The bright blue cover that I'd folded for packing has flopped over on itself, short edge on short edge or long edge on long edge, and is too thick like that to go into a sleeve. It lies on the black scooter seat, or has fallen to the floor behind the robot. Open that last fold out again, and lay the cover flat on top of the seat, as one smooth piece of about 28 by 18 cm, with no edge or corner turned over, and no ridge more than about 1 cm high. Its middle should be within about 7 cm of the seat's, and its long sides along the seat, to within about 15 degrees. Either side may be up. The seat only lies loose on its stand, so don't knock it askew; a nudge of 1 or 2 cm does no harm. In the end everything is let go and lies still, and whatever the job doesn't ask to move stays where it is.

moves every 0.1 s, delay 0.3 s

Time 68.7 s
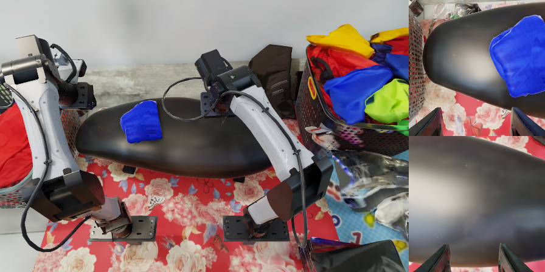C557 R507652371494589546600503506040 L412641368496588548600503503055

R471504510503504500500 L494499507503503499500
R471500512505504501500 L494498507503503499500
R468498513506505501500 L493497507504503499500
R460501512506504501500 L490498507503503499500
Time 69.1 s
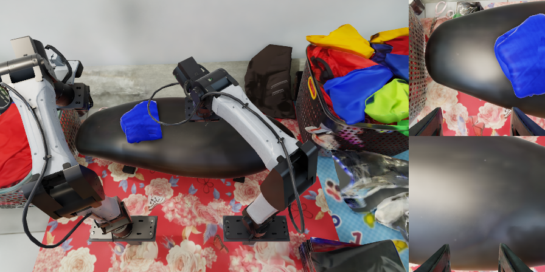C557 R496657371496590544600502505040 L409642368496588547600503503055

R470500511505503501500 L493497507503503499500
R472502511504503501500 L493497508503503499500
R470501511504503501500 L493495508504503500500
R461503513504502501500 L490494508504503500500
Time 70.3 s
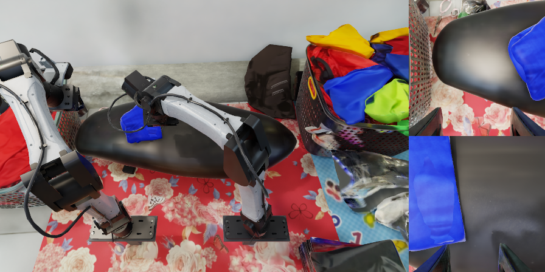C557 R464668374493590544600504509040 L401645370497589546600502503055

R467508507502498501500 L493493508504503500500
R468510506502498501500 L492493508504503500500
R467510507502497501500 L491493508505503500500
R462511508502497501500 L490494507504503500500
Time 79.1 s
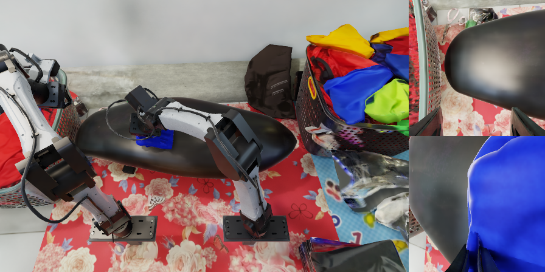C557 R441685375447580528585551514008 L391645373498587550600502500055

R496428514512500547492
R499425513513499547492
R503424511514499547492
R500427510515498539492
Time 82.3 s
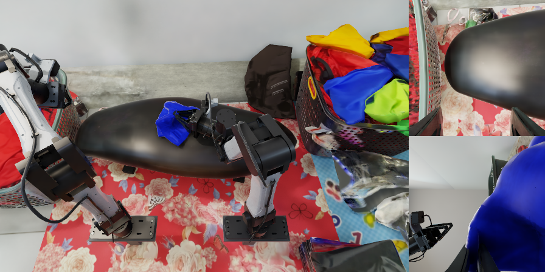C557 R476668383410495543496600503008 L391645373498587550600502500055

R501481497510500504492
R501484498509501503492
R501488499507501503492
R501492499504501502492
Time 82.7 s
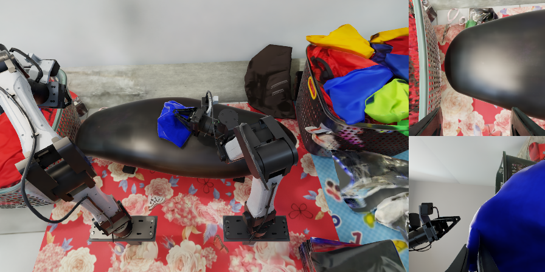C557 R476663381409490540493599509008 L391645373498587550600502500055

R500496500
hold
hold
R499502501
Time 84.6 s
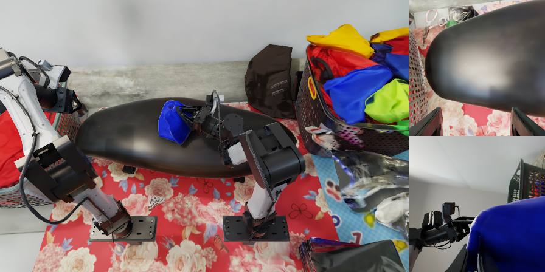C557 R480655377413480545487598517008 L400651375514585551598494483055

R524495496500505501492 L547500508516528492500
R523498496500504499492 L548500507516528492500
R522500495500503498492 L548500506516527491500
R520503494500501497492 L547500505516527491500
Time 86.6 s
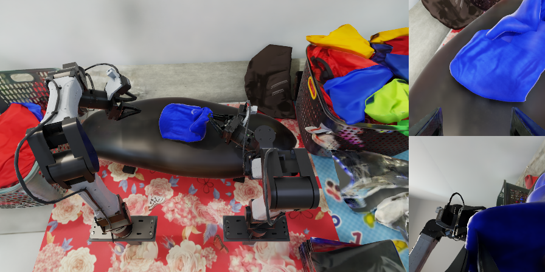C557 R505659373418487556495599516008 L444661385577553534539501408055

R501510498498498497492 L512499496500504493500
R501510499498498498492 L509496495499503493500
R501509499498498498492 L509496495499503493500
R501509500498498498492 L509496495499502493500
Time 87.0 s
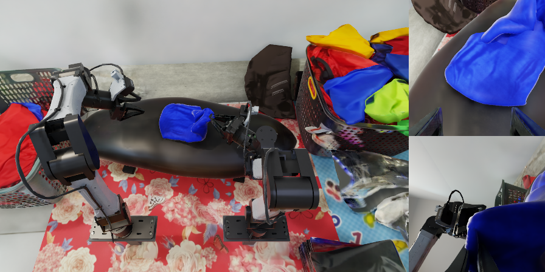C557 R506660373418488556497599517008 L447663386580552531534503406055

R500508500 L508496495498502493500
R500507500 L507497495498502494500
R500504500 L505499495497501496500
R500503500 L504500495497501497500
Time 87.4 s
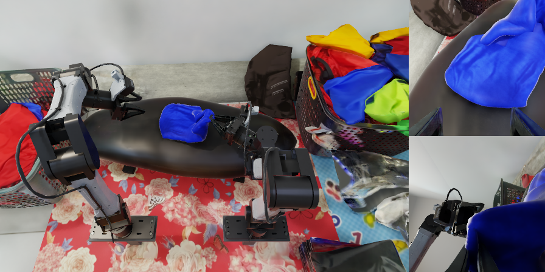C557 R506661373417489555498599517008 L447662386581550531533504406055

L502500496
L501501497
L500502499
L499502500
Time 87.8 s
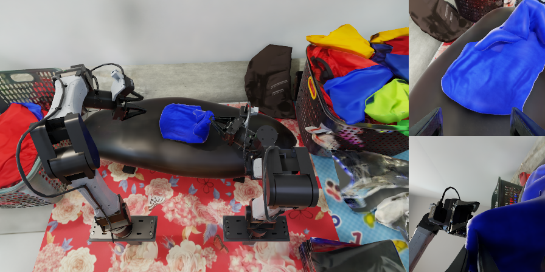C557 R506662373417490555498599516008 L449661385584547529532502405055

L499502500
hold
hold
hold
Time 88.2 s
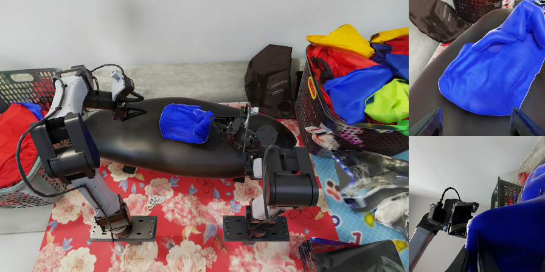C557 R506662373417490555498599515008 L449661385584546528532500405055

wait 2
L513502494500502503460
L527504488500505505460
L535504485500507507464
L535498485504507510484
L533495487505506511500
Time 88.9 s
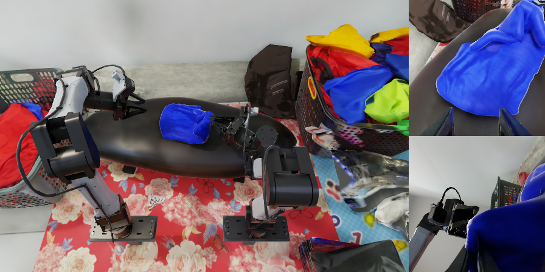C557 R506662373417490555498599515008 L453664383585547523528496404016

L530497488505505510500
L532500489504505510500
L532501490504504511500
L530500492505503510500
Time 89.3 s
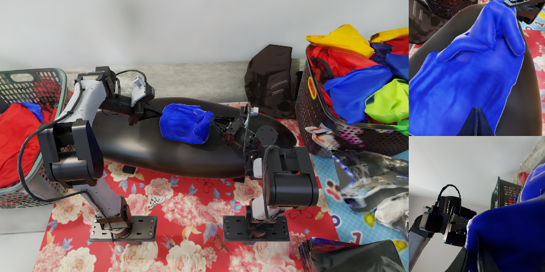C557 R506662373417490555498599515008 L467664376585552512516497401000

L530502495506503509500
L530505498506502509500
L527507502507499507500
L522507506507497504500
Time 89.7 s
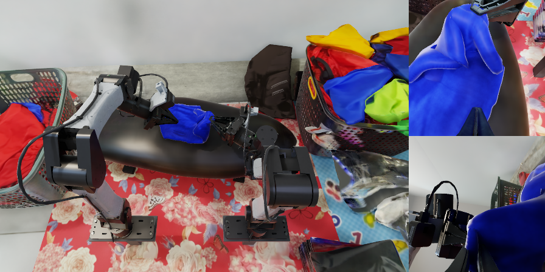C557 R506662373417490555498599515008 L478667371582558503507495400000

L517507511507494503500
L517504515509494501500
L518503515509495501500
L516502515509495500500
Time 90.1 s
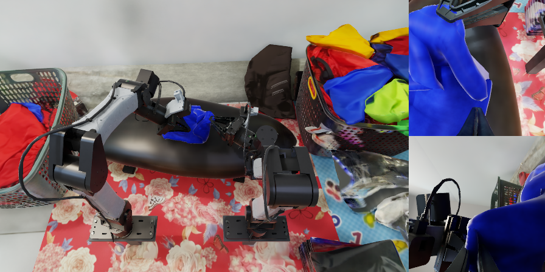C557 R506662373417490555498599515008 L487672367578563496502492400000

L514500516509495500500
L509498516509495499500
L509497516509496499500
L509497516509496499500
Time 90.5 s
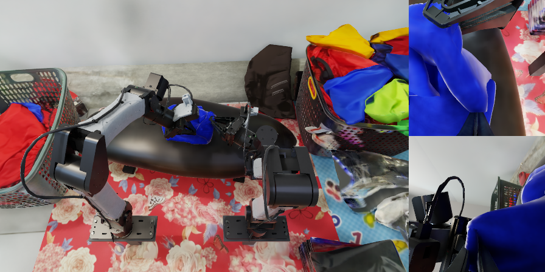C557 R506663373417490555498599515008 L492676367577564497502493400000

L510497515508497499500
L511498515508497499500
L512498516508497498500
L512499516508497498500
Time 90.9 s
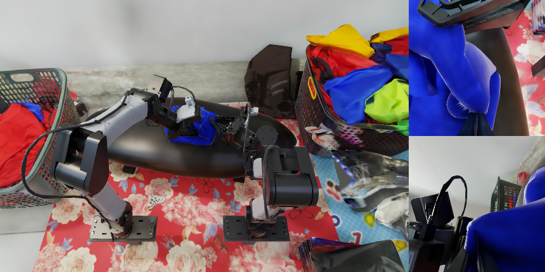C557 R506663373417490555498599515008 L494677367577564498504493400000

L510497516508497498500
L507495517508497498500
L506494517508497498500
L505494516508497498500
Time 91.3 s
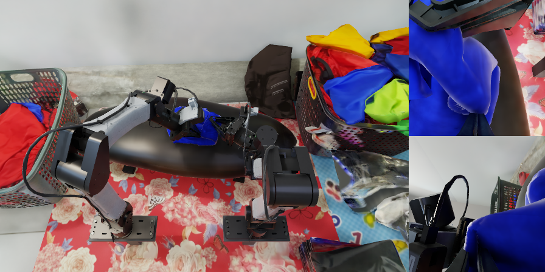C557 R506663373417490555498599515008 L496679366576565498504493400000

L505493516508497498500
L505493516508497498500
L505493514507497498500
L505494511506498498500
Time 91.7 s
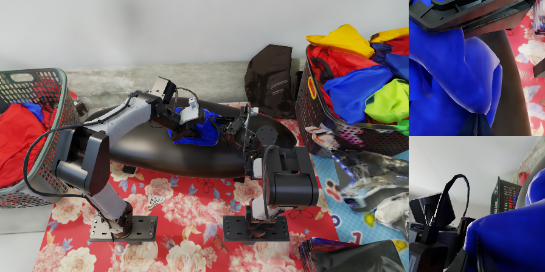C557 R506663373417490555498599515008 L496679367576565499504494400000

L504494508505499498500
L504494505504500498500
L502495502503501498500
L500497499
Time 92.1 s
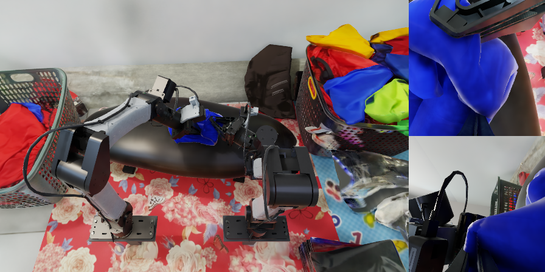C557 R506663373417490555498599515008 L497679370576565504507498400000

L499498498
L499499497
L499499497
L499499497
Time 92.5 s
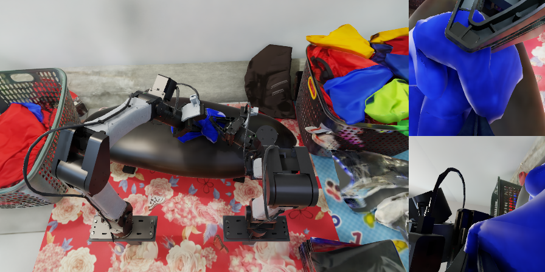C557 R506663373417490555498599515008 L497678371577564506507501400000

L499499497
L499499497
L499499497
L499499497
L499499497
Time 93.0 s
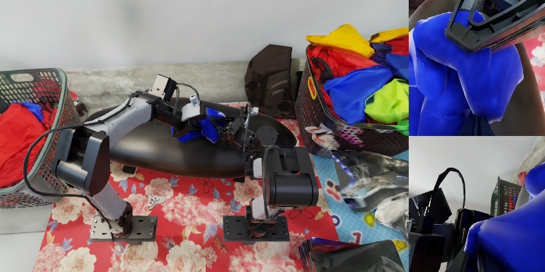C557 R506663373417490555498599515008 L497678371577564506507501400000

L499499498
L499499498
L499499499
hold
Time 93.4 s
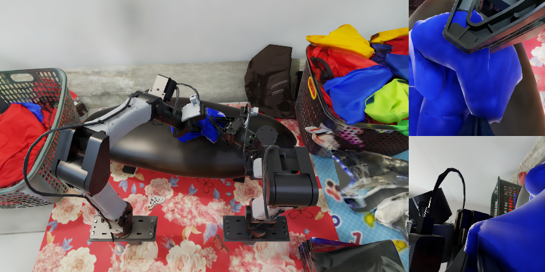C557 R506663373417490555498599515008 L498678371577563506506501400000

hold
hold
hold
hold
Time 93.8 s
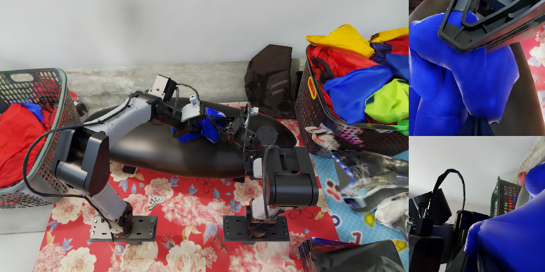C557 R506663373417490555498599515008 L497678371577563505506500400000

hold
R508496499500502501492
R517493498501504501492
R524493498501505501492
R526491496502504500492
R525494495502502499492
R524497493502500497492
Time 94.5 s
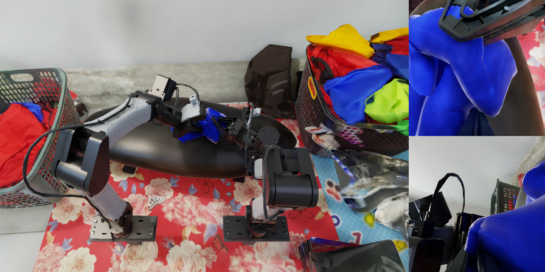C557 R509663373419490557498599514008 L498678370577563505506500400000

R521501492502498496492
R517504493502497496492
R513504494502497496492
R507504496501497497492
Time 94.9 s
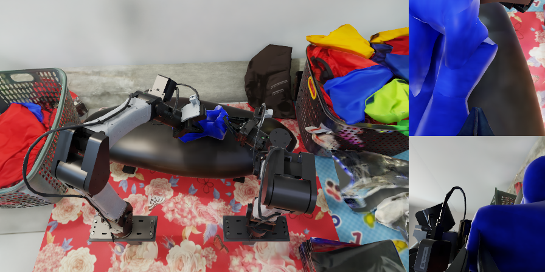C557 R518662373421491561499599513008 L498678370577563505506500400000

R506502497502498497492
R506503499502499497492
R509504500502500496492
R510505500502500496492
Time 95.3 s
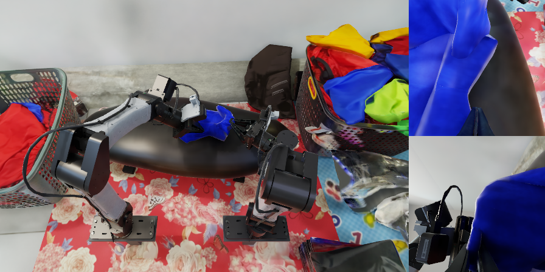C557 R522664371420493560501599513008 L498678370577563505506500400000

R510505501501500496492
R509506502500500497492
R506505503
R505502503
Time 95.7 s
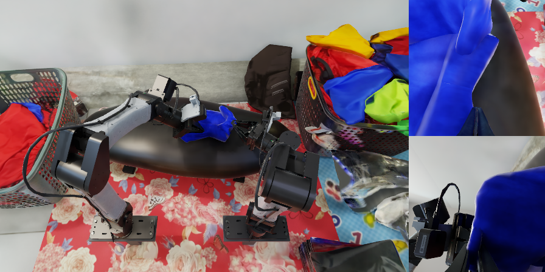C557 R525665370419495559504599514008 L498678370577563505506500400000

R504501504
R504500504
R504500504
R504500504
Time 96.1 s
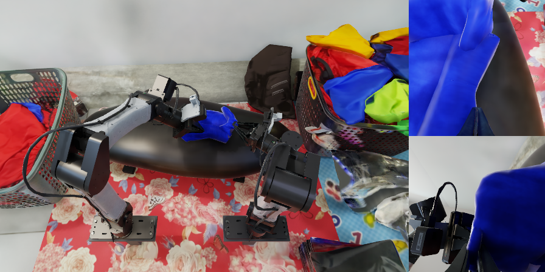C557 R525666370419496559505599513008 L498678370577563505506500400000

R504499504
R503498504
R502498503
hold
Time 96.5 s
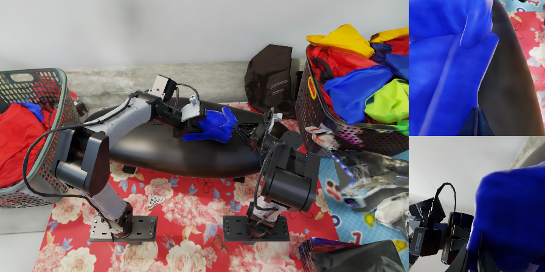C557 R526667370419497559505599513008 L498678370577563505506500400000

hold
hold
hold
L495500504499492504540
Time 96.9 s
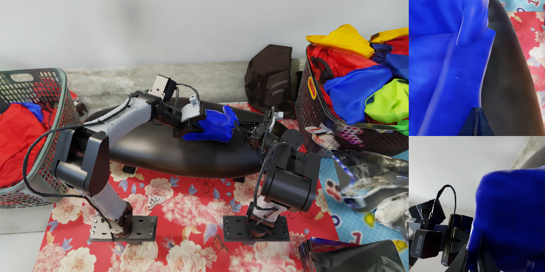C557 R526666371420497559506599513008 L498678370577563505506500400000

L490499507497486508540
L486498510496480510526
L484498511495476512500
L483500511494474512500
L483500511494474513500
L483500513494473513500
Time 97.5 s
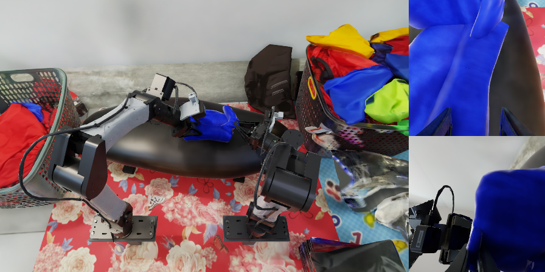C557 R526666371420497559506599513008 L494677373571569515520501402040

L483500514494473513500
L482501514494472513500
L482501514494472512500
L483503514494471510500
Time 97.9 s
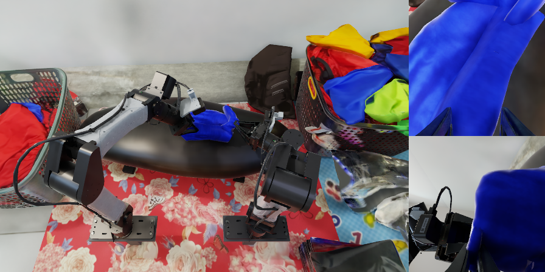C557 R526666371420497559506599513008 L490676375559577524539500408040

L484505514493470508500
L485508514492470507500
L486510515492469506500
L487513516491469506500
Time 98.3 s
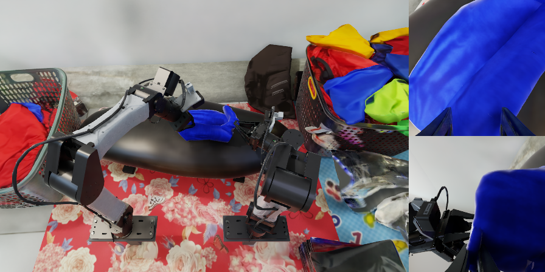C557 R526666371420497559506599513008 L486675378544583534559501420040

L487515515491469506500
L488515516491469506500
L487514515491469506500
L490513512493477505500
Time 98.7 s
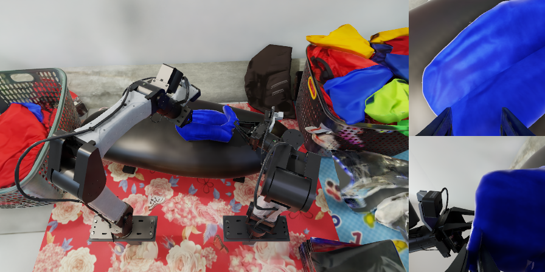C557 R526666371420497559506599513008 L483674382531587538578500438040

L490514510494479505500
L490514508494480505500
L491513510494480505500
L492513510494480505500
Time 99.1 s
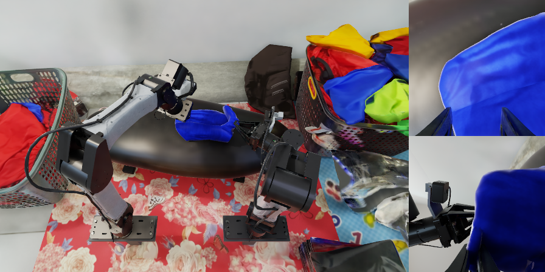C557 R526666371420497559506599513008 L480675385518590539592499460040

L492513509494480506500
L491514508494480506500
L492514506495484506500
L493514504496488505500
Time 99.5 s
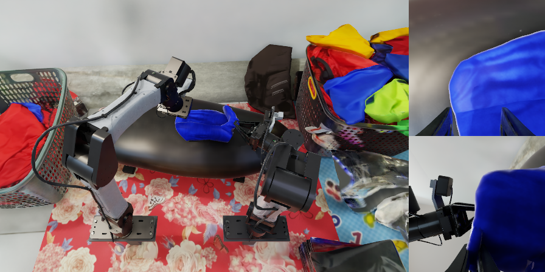C557 R526666371420497559506599513008 L479676387512592538596499474040

L494513502497492505500
L496512502498495504500
L497511503498496504500
L497511503498497504500
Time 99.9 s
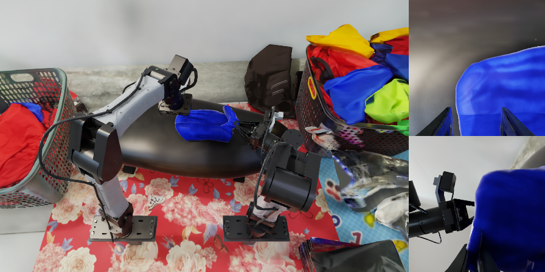C557 R526666371420497559506599513008 L478676389506593536599500485040

L498510502498497504500
L498506501499498503500
hold
hold
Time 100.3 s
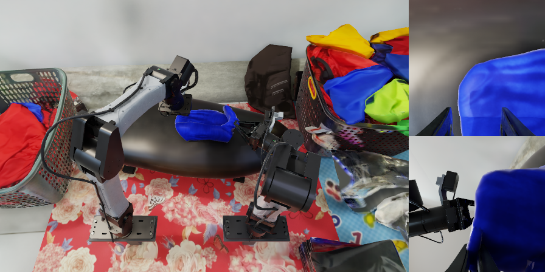C557 R526666371420497559506599513008 L477678389503594534599501488040

hold
hold
hold
L499503500
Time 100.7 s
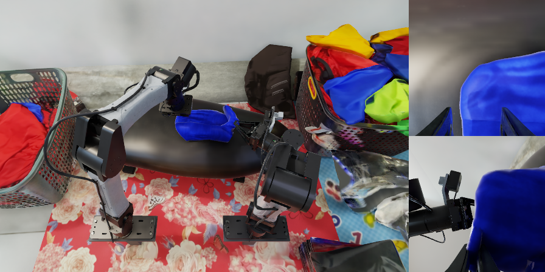C557 R526666371420497559506599513008 L477679389500594534599503490040

L499506501
L498507502
L497510502
L497513503500501499500
L498514503
L497515504
L497515505
L496515505
L496516505
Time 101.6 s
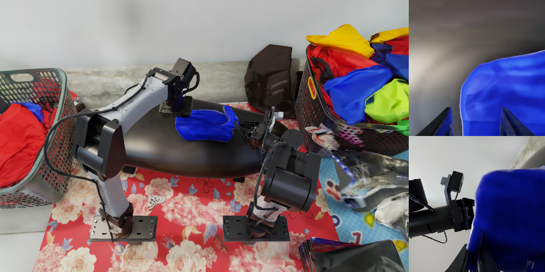C557 R526666371420497559506599513008 L477680389500594534599504490040

L497516505
L498514504501503499500
L498514504501503499500
L498513504500503499500
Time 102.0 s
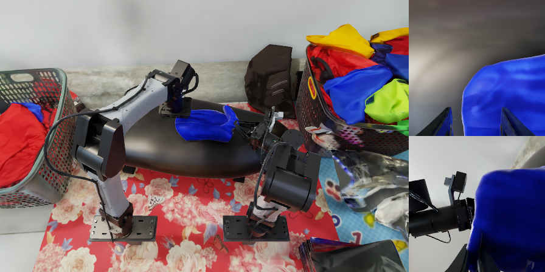C557 R526666371420497559506599513008 L476682390500594534600504491040

L499512504
L499513503
L499514502
L499515502
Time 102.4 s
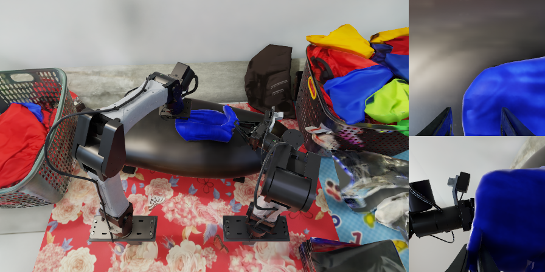C557 R526666371420497559506599513008 L475684390500594534599504490040

L499515502
L499515502
L499515502
L499515502
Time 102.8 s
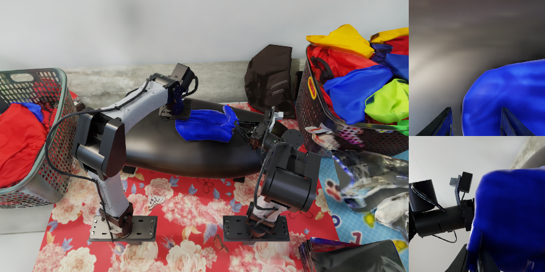C557 R526666371420497559506599513008 L475686390500594534599504490040

L499515502
L499516502
L499514502
L499513501
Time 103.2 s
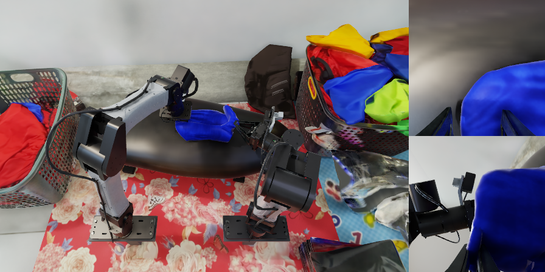C557 R526666371420497559506599513008 L476687390500594534599504490040

L500500500500500500500
hold
hold
hold
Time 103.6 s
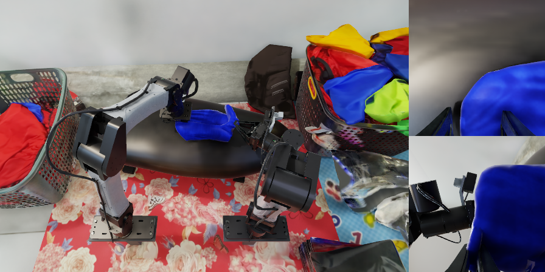C557 R526666371420497559506599513008 L476688390500594535599504490040

L498501501
L499501501500500500460
L500501500500500500460
L499502500500500500482
L500502500500500500493
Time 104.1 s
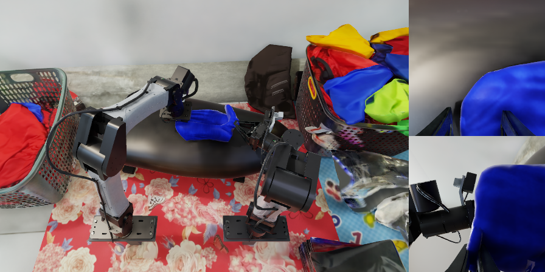C557 R526666371420497559506599513008 L476688390500594535599504490018

L500502499500500500493
L500502500500500500493
hold
hold
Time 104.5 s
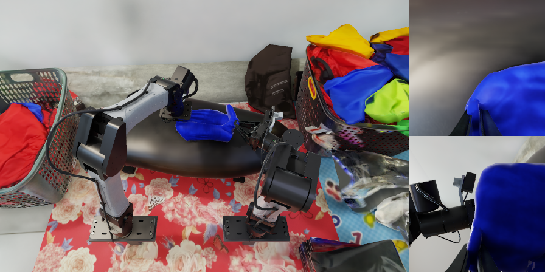C557 R526666371420497559506599513008 L476688390500594535599504490008

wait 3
R499501501500500498492 L494500501
R498503501500500496492 L488498503
R496504502499500494492 L484497505
R494506501499500492492 L480496506
R492511502497500491492 L480496505
R490517503495500491492 L480496504
R490520503494501491492 L482496503500503499493
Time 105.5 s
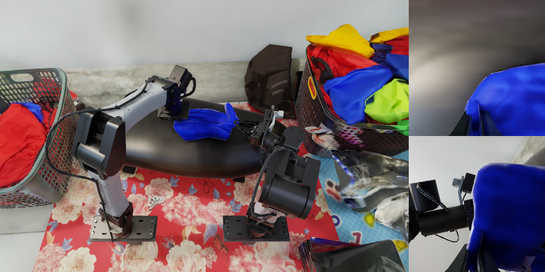C557 R526666371420499559510598515008 L473688391499594535600504492008

R490519502494501491492 L483495503500503499493
R492516501495501492492 L485494502
R494511500497501493492 L489493500
R494510500497501494492 L490493500
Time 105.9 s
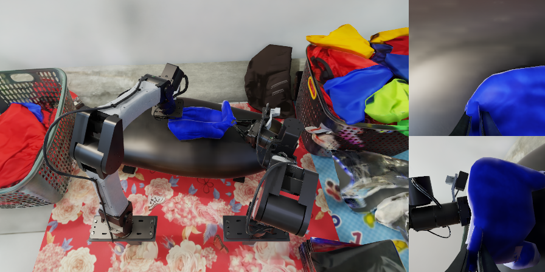C557 R524668373419506559518597514008 L468689393499594534600504492008

R493508500498501494492 L489494500
R492506500499500493492 L488493500
R492505500499500493492 L487493501
R494503500500500494492 L489493500
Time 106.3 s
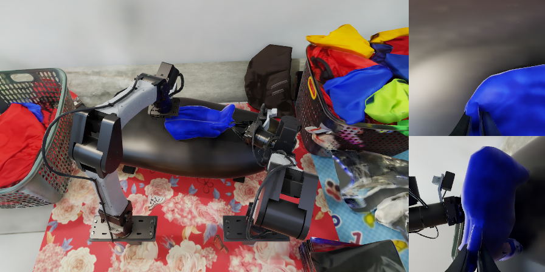C557 R523672374421514560524597510008 L465689394499594533600504492008

R495503499500500496492 L492493499
R496501498 L495493498
R496500498 L496493498
R496500498 L496492498
